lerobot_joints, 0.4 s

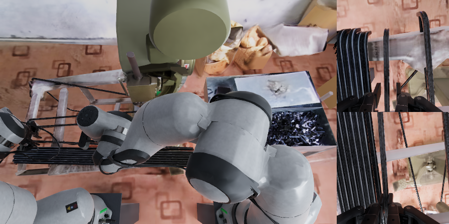R joints 41 30 21 -117 -17 143 -10, 276 216 202, -1 -1 -100, 99 -12 -1, 10. L joints 22 10 18 -154 -11 162 -36, 298 580 187, -1 -1 -100, 100 -7 -1, 29. Camera 55 -19 1130, 38 0 -92, 0 -100 0
{"right_j1.pos": 41.0, "right_j2.pos": 30.2, "right_j3.pos": 21.0, "right_j4.pos": -117.3, "right_j5.pos": -17.3, "right_j6.pos": 143.5, "right_j7.pos": -10.0, "right_grip.pos": 11, "left_j1.pos": 21.9, "left_j2.pos": 10.3, "left_j3.pos": 18.2, "left_j4.pos": -153.8, "left_j5.pos": -11.1, "left_j6.pos": 162.2, "left_j7.pos": -35.8, "left_grip.pos": 32}

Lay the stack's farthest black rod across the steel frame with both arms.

{"right_j1.pos": 41.0, "right_j2.pos": 30.2, "right_j3.pos": 21.0, "right_j4.pos": -117.3, "right_j5.pos": -17.3, "right_j6.pos": 143.5, "right_j7.pos": -10.0, "right_grip.pos": 0, "left_j1.pos": 22.2, "left_j2.pos": 10.3, "left_j3.pos": 18.0, "left_j4.pos": -153.4, "left_j5.pos": -11.6, "left_j6.pos": 162.0, "left_j7.pos": -35.2, "left_grip.pos": 32}
